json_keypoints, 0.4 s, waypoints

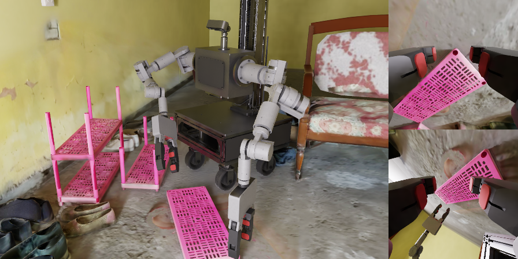R 438 100 216, 25 56 -79, -83 -30 -48, 106. L 424 677 96, -1 0 -100, 92 38 -1, 106. Camera 1239 1547 1042, -52 -78 -34, -83 56 0
{"right": {"points": [408.5, 33.0, 311.0, 490.4, 119.4, 246.1, 386.4, 81.0, 186.2]}, "left": {"points": [424.7, 677.6, 216.2, 482.1, 701.4, 95.8, 365.7, 653.1, 96.7]}}

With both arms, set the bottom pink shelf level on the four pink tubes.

{"right": {"points": [429.1, 34.4, 243.7, 512.5, 94.9, 155.8, 404.5, 48.6, 111.3]}, "left": {"points": [424.8, 677.7, 216.3, 482.2, 701.5, 95.9, 365.9, 653.3, 96.7]}}
